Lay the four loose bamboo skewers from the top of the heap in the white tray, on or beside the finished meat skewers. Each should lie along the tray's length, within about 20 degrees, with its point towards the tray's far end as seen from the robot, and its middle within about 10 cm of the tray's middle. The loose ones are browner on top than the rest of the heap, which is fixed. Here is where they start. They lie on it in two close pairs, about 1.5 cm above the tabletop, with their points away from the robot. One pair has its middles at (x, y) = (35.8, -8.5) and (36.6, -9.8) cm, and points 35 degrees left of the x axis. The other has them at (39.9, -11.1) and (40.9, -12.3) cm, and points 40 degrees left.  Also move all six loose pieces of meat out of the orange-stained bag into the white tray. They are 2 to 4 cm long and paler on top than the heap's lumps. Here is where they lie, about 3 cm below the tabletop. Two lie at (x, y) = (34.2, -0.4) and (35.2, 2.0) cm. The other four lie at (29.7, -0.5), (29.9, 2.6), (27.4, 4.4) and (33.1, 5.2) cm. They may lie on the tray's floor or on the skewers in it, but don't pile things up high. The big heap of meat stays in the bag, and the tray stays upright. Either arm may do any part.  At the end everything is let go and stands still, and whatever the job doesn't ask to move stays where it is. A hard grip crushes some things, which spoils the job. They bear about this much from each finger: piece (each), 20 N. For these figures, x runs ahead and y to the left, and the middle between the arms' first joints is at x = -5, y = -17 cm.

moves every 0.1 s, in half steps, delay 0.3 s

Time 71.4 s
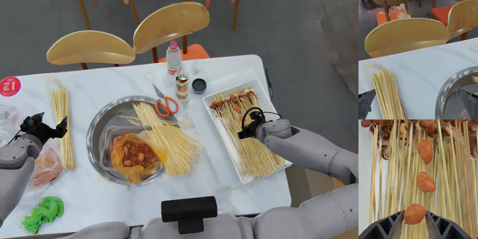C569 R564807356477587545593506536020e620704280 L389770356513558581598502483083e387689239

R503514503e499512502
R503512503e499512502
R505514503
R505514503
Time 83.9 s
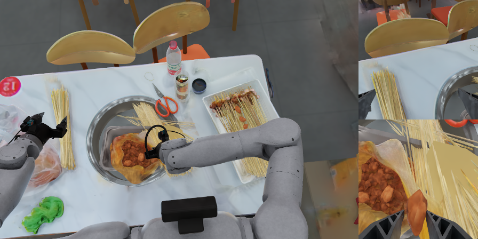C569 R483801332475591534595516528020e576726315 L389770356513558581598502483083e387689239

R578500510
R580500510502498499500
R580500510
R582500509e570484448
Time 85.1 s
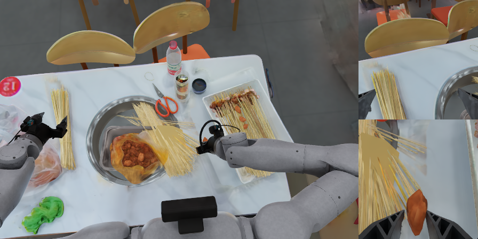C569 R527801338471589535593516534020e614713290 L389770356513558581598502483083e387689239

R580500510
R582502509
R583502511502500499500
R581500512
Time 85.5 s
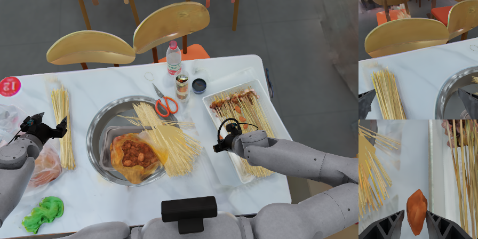C569 R542801339471588536592516536020e620709279 L389770356513558581598502483083e387689239

R579508512
R575512515502500499500
R570516513
R548512507
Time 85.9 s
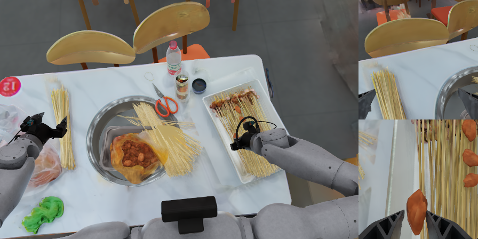C569 R556801342470588537591516537020e623706270 L389770356513558581598502483083e387689239

R526522509
R512530511
R507532510
R504526507
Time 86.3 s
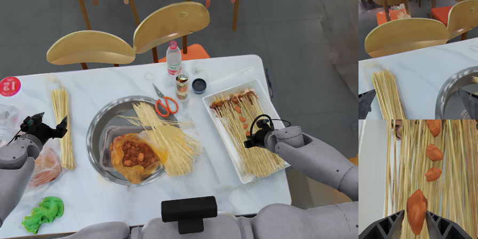C569 R567804345470588538592515537020e624705267 L389770356513558581598502483083e387689239

R502522506
R501518504
R499514502
R499512502
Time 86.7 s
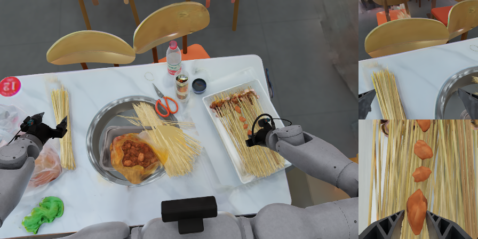C569 R569809347471588538592515537020e623706270 L389770356513558581598502483083e387689239

R499512502
R501512502
R501512502
R498510501
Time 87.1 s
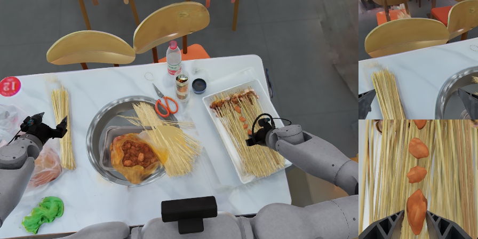C569 R569810348471588538592515537020e623707271 L389770356513558581598502483083e387689239

R496506499
R495502497
R497502497
R497502497
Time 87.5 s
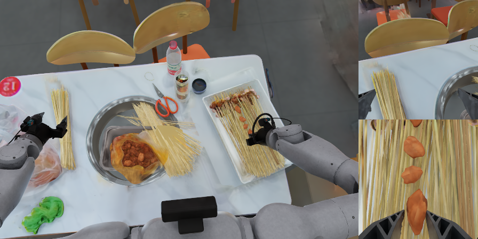C569 R570812349471588538592515537020e623707272 L389770356513558581598502483083e387689239

hold
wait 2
R499496498500500500517
R501494498500500500517
R507482494500500500511
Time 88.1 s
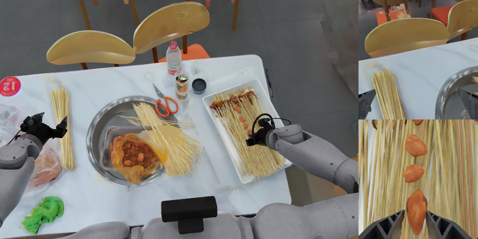C569 R570812348470588537592515537020e623707272 L389770356513558581598502483083e387689239

R512472490
R507456488
R501448483
R477454484
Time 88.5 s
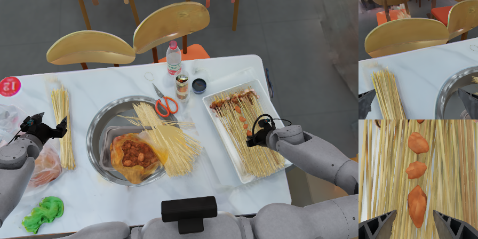C569 R570811347470588537591515538036e623707271 L389770356513558581598502483083e387689239

R456466484502498499500
R433480486500492500500
R426488490500490500500
R420492490499488498500
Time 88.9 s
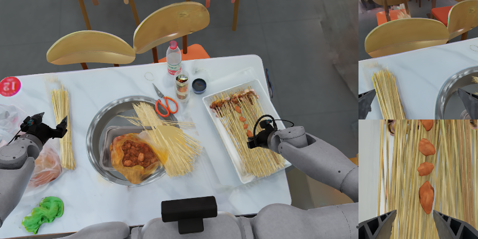C569 R566802342470588537591515538036e624704266 L389770356513558581598502483083e387689239

R420494490499484498500
R420494490499482498500
R422496492499482496500
R421496492499480496500
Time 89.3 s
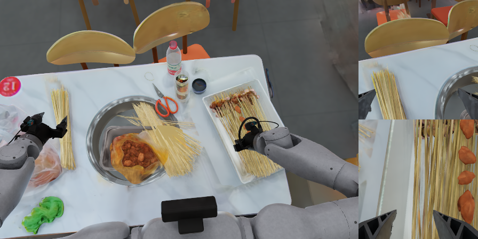C569 R552801340469589534588514545036e623706272 L389770356513558581598502483083e387689239

R419494493499480498500
R419494493501480498500
R418496491501480496500
R417496489499480496500
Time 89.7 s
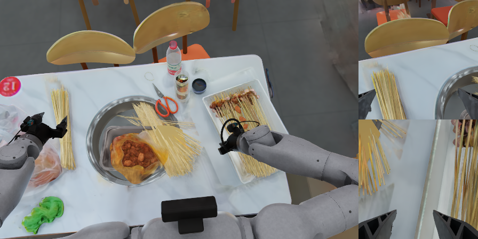C569 R537801338468590528583512555036e618709283 L389770356513558581598502483083e387689239

R421494492499480498500e461528551
R424496495499480496500e456528548
R422500490499480496500
R419498488499480496500
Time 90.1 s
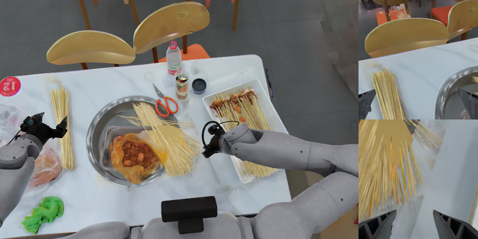C569 R522801336467591524575510566036e611713294 L389770356513558581598502483083e387689239

R422498490499480496500
R421496494499480498500
R421496494499482498500
R421496492499482496500
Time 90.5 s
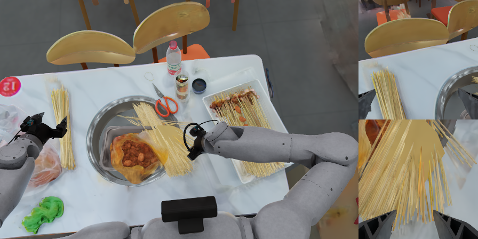C569 R510801334467593518567509574036e603717302 L389770356513558581598502483083e387689239

R421494492501480496500e425492549
R421494494501480496500e422484546
R423496494501480496500
R422496492499480496500
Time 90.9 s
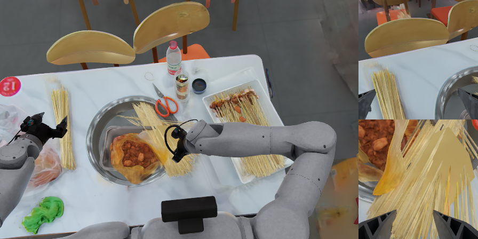C569 R493801331468594512556508583036e588719312 L389770356513558581598502483083e387689239

R421498488499480496500
R420498490499482496500e412474528
R420500490499482498500e407466525
R426500497503482495500
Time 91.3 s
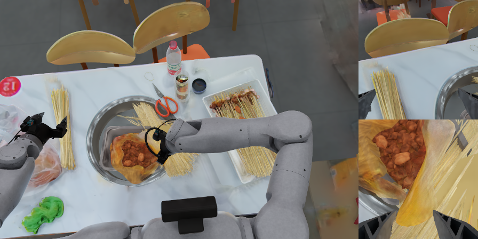C569 R479802330470595507544507589036e573717319 L389770356513558581598502483083e387689239

R428512496501486496500
R427524492499488498500
R432530489499490498500e412490497
R445544489499492498500e417492493
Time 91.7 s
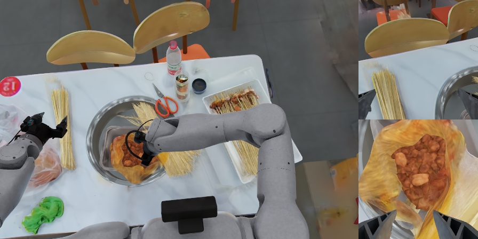C569 R465802328471596504535507593036e558714322 L389770356513558581598502483083e387689239

R454554501503494497500
R465558502
R477538494
R484532496
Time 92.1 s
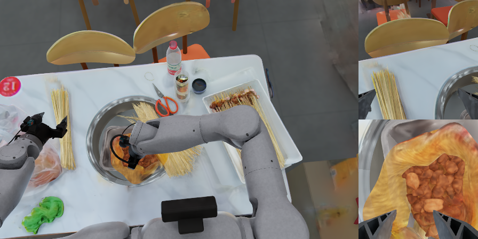C569 R453809327472596501529507595036e543714321 L389770356513558581598502483083e387689239

R487534500e470504490
R491536498e472504490
R494526502
R494520502
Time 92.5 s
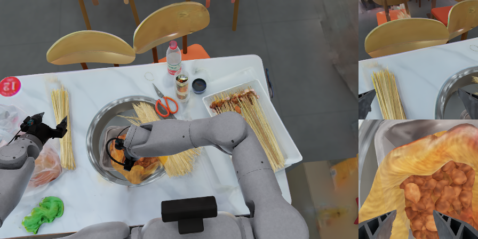C569 R449818327472596501529507595036e536719319 L389770356513558581598502483083e387689239

R496518499
R496514499
R496512501
R496512499
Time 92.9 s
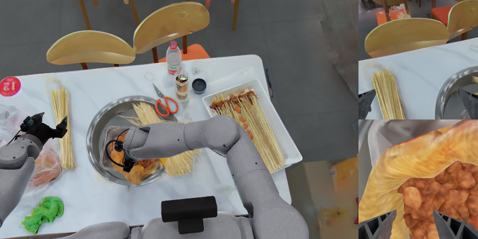C569 R447823327472596501529507596036e532720317 L389770356513558581598502483083e387689239

R498512501
R498510499
R498508501
R498504501
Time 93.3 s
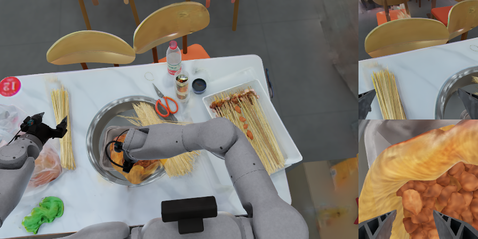C569 R447825327472596501529507596036e531722316 L389770356513558581598502483083e387689239

hold
hold
hold
R498510499
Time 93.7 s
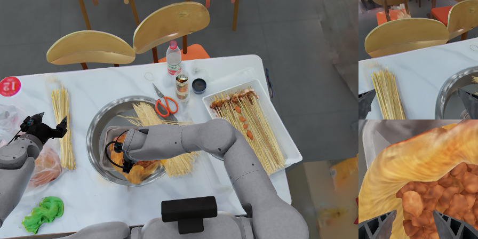C569 R446826327472596501529507596036e530723315 L389770356513558581598502483083e387689239

R495518497
R494518495
R495514497
R496512499
R496512499
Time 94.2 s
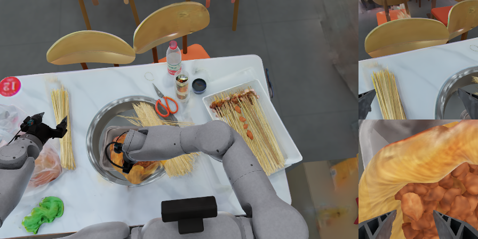C569 R446828327472596502529507596036e529724315 L389770356513558581598502483083e387689239

R495510497
R495510497
R498510499
R499506498
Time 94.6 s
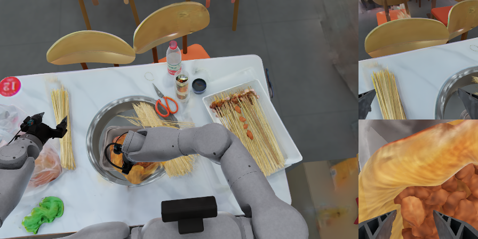C569 R445831326472596501529507596036e527725313 L389770356513558581598502483083e387689239

hold
hold
hold
R499500498500498500495
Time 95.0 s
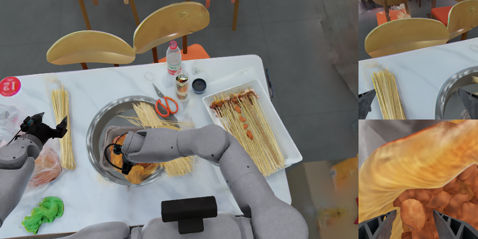C569 R445832326472596502529507596036e526726313 L389770356513558581598502483083e387689239

R499500498500498500495
R499500498500500500492
R500500500500500500492
R500500500500500500492
R501498502500500500492
R501500502500500500492
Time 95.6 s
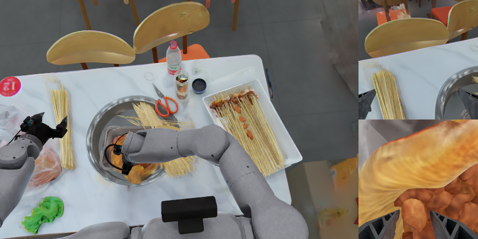C569 R445832326472596502528507596028e526726313 L389770356513558581598502483083e387689239

R501500502500500500495
R501500502500500500495
R505484503500500500506
R509470502
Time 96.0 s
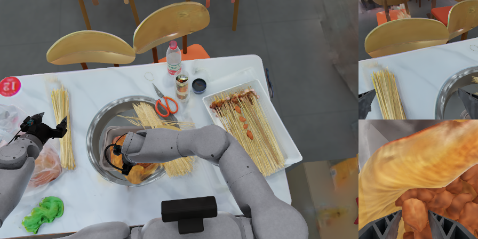C569 R444832326472596501528507596025e527726313 L389770356513558581598502483083e387689239

R516442504
R524422503
R531402507
R536394508
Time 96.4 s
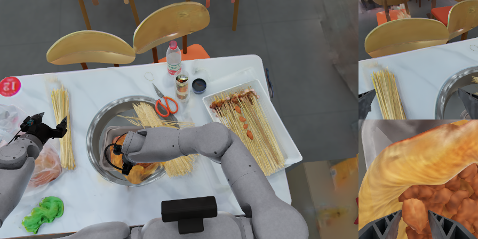C569 R446828325473596501528507596025e529723315 L389770356513558581598502483083e387689239

R524432510
R509476508
hold
hold
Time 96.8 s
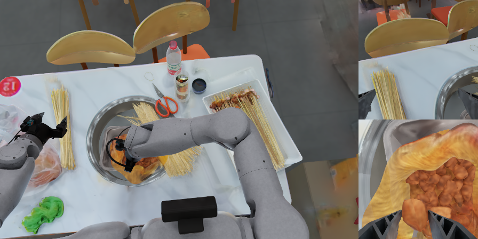C569 R451810326472596501528507596025e538713321 L389770356513558581598502483083e387689239

hold
R532474503500506500500
R564448504500510500500
R576452511502512501500
R577472513503514503500
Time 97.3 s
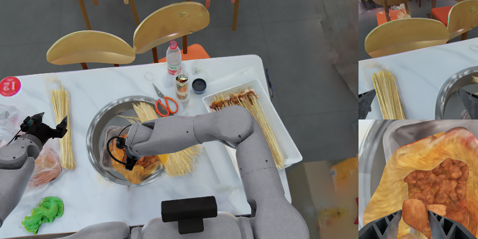C569 R454808325473596501529507595025e543711322 L389770356513558581598502483083e387689239

R575484507501514502500e571470502
R578492508500516500500e568474499
R578494510502516501500
R579498508501518502500
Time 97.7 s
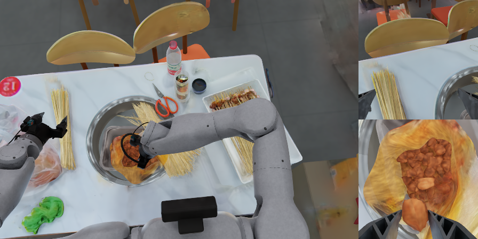C569 R466802326471596504536507593025e555706323 L389770356513558581598502483083e387689239

R579500508500518500500
R579500508502520499500
R578500508502520501500
R579500506501518502500
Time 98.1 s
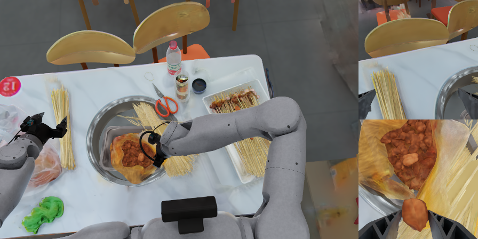C569 R483801327471595509548506588025e571702322 L389770356513558581598502483083e387689239

R579500508501518502500
R579500508501520502500e577508463
R578500508501520502500e577510456
R578500504501520502500
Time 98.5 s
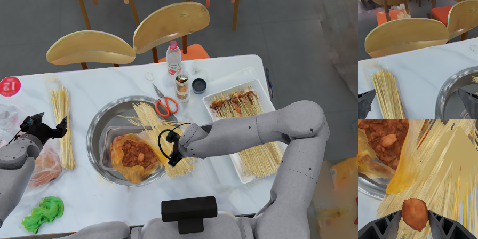C569 R496801328472595513557506582025e583702318 L389770356513558581598502483083e387689239

R576500505500518500500
R579502506500518500500
R578500508502520501500
R579500506501520502500
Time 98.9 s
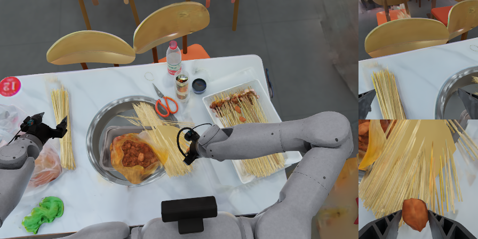C569 R513801329473595517568506573025e598702308 L389770356513558581598502483083e387689239

R578498504501520502500
R579498506502520501500
R576500505501520502500e551508426
R577500506501520502500e546510424
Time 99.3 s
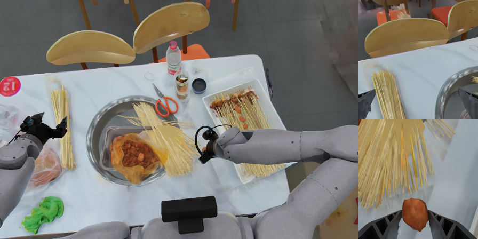C569 R528801330475594522577506564025e609702297 L389770356513558581598502483083e387689239

R578500504501520502500
R576500503501520502500
R578502502501518502500
R578500504501518502500
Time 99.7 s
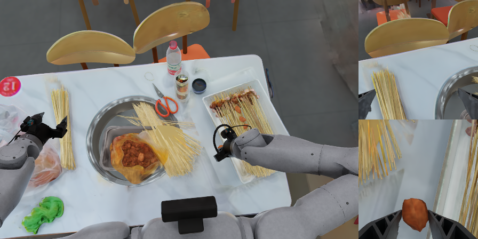C569 R541801332476594525583506555025e618702285 L389770356513558581598502483083e387689239

R581502507501518502500
R578510510502516501500
R579518512502514499500
R570520511500510500500
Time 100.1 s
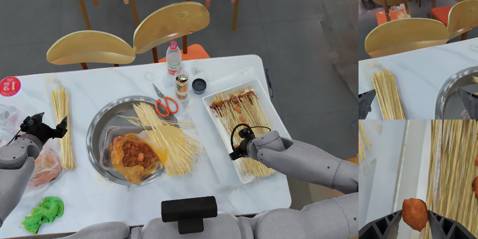C569 R557801332478593529589507545025e623703271 L389770356513558581598502483083e387689239

R547514505498508501500
R529524506
R517532508
R512534507
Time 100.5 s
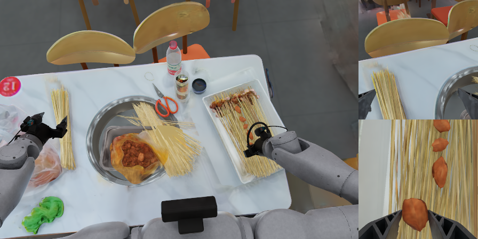C569 R568803334480593531592507539025e625703264 L389770356513558581598502483083e387689239

R508526506
R506522507
R506518505
R505516503
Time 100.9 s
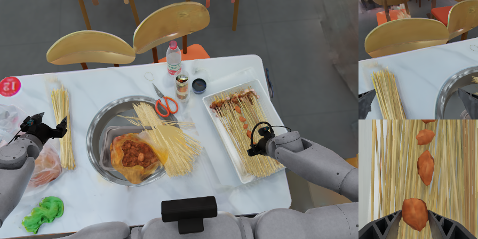C569 R572808336480593531593508537025e625703266 L389770356513558581598502483083e387689239

R504514501
R504512501
R502512501
R503512503
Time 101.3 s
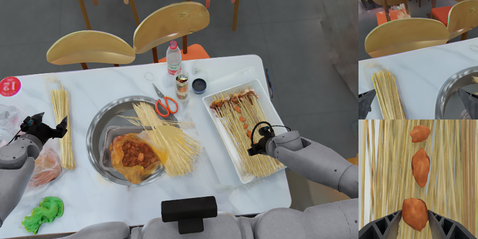C569 R573811337480593531593508537025e624703269 L389770356513558581598502483083e387689239

R502510501
R502506499
hold
hold
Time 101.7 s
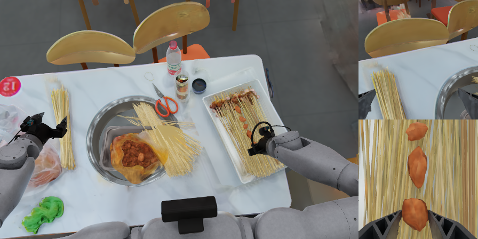C569 R573813338480593531593507537025e624703270 L389770356513558581598502483083e387689239

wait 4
R502498499502502499514
R501494498502502499512
R504482493500500500508
R506472492
